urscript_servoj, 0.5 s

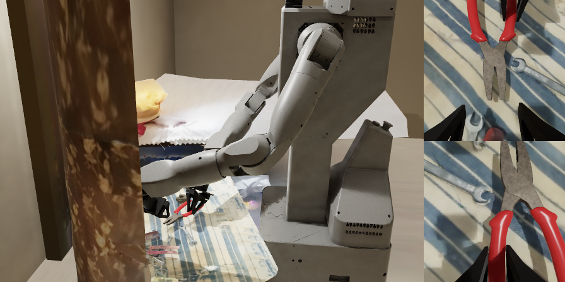R joints -36 -16 85 80 -52 -38 -14, 451 201 40, 29 47 -83, 85 -53 -1, 18. L joints 29 39 -39 -58 -6 -31 87, 543 313 81, -29 -54 -79, -88 47 -1, 52. Camera 143 1790 923, 13 -93 -34, -99 -14 0
servoj([-0.6366, -0.2716, 1.4787, 1.3933, -0.9122, -0.6648, -0.2511]) # right
rq_move(205) # right
servoj([0.5105, 0.6854, -0.6883, -1.0111, -0.0973, -0.5328, 1.5158]) # left
rq_move(108) # left

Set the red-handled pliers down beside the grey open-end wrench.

servoj([-0.6411, -0.2521, 1.4991, 1.3348, -0.9049, -0.6164, -0.2380]) # right
rq_move(255) # right
servoj([0.5795, 0.6873, -0.7924, -0.9554, -0.0530, -0.5830, 1.5142]) # left
